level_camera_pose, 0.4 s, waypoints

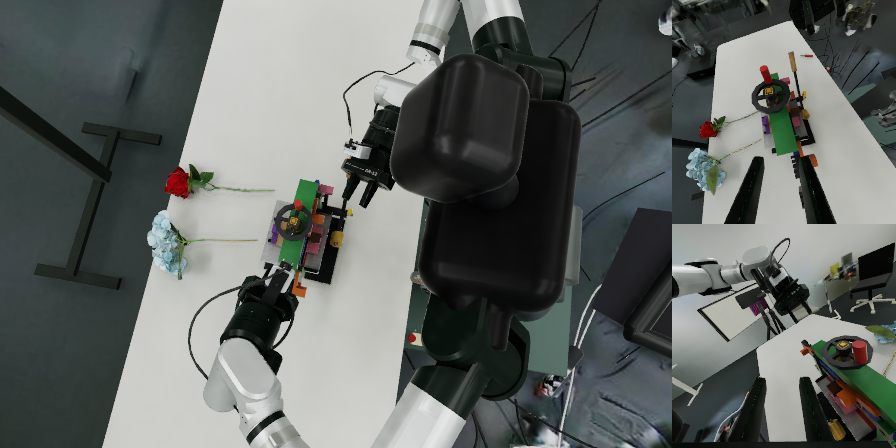R 45 895 260, -45 15 -88, -78 42 47, 34. L -119 915 87, 20 70 69, 89 17 -43, 36. Camera 1250, 0 97 22, 100 0 0
R511724315455515412422542547034 L470729272520570569589517457036

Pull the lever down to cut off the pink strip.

R510741317469552420415522547034 L470729272520569569589517457036
